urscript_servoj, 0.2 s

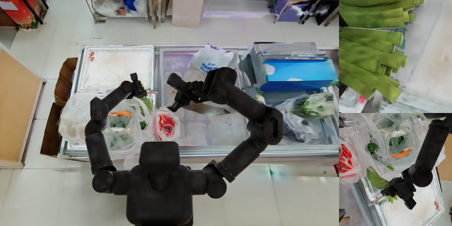R joints 63 -133 -106 -106 -116 78 4, 388 -48 486, 20 58 -79, 94 -34 -1, 105. L joints 94 156 71 -56 160 31 59, 584 173 94, 17 7 -98, 33 -94 -1, 61. Camera 27 -30 1267, 34 -1 -94, 0 -100 1
servoj([1.1035, -2.3291, -1.8483, -1.8531, -2.0247, 1.3624, 0.0714]) # right
rq_move(3) # right
servoj([1.6455, 2.7222, 1.2465, -0.9825, 2.7869, 0.5488, 1.0327]) # left
rq_move(110) # left

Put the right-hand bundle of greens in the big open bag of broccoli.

rq_move(0) # right
servoj([1.5566, 2.6938, 1.2823, -1.0314, 2.8482, 0.5677, 1.1245]) # left
rq_move(206) # left
